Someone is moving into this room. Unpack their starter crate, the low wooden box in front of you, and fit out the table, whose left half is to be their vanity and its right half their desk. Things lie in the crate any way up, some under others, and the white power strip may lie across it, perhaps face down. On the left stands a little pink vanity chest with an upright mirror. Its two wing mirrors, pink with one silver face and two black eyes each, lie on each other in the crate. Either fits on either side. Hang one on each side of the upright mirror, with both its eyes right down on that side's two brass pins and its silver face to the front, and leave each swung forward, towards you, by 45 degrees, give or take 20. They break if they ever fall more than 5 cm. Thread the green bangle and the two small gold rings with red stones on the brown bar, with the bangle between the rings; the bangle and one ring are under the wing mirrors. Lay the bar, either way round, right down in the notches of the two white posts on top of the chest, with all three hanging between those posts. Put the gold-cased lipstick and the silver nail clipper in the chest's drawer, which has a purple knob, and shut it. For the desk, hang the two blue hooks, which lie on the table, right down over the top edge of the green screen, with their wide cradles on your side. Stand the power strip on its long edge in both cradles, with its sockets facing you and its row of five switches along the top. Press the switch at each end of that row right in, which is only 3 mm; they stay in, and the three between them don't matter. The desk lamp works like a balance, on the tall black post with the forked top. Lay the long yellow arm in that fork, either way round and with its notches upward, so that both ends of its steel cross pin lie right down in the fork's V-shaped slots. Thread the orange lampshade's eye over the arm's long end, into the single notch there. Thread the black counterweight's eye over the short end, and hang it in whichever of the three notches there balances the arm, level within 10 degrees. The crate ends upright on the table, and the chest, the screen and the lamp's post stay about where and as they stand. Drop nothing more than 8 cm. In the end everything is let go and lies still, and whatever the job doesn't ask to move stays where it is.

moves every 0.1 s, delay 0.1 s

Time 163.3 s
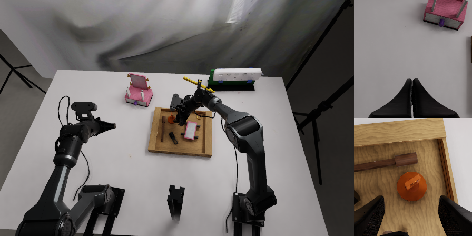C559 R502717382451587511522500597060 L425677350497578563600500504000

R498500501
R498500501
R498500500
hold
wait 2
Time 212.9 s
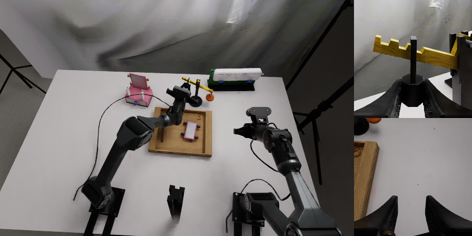C559 R576680346499581559600501500030 L517699419531503595594516469022

L501500502502490500490
L502500501502490499490
L500500501501494500490
L497499501500496500490
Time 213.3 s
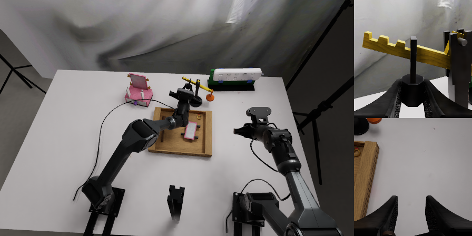C559 R576680346499581559600501500030 L519700418522501598596516479022

L496498502
L496497503
L497497502
L497497502
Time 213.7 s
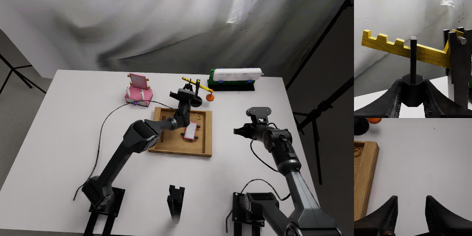C559 R576680346499581559600501500030 L518700418519502598597517481022

L497498502
L497498502
L498498502
L499498501
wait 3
L498497502503501500490
L498494503507502499490
L498495503506502499490
L499499502503501500490
L500503500
